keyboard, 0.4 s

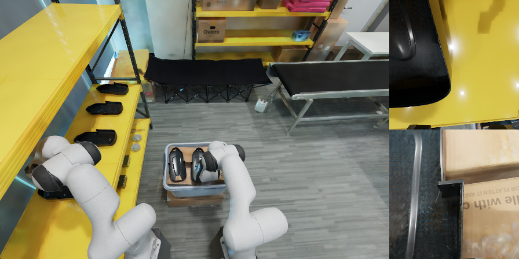R 127 1349 651, 0 99 14, 100 1 -4, 4. L -698 1042 494, 53 85 -6, 13 -1 99, 42. Camera 1157, 1 78 63, 100 -2 0

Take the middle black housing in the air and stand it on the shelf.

R> r1 w1 x4 L> d59 w53 e7
